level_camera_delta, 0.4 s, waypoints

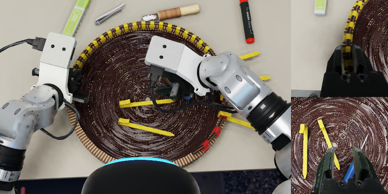R 22 798 338, -65 74 18, 27 0 96, 27. L -149 818 370, 19 68 71, 97 0 -26, 14. Camera 864, -1 93 36, 100 1 0

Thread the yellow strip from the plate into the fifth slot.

R491503489500473497501 L499500501500500500486
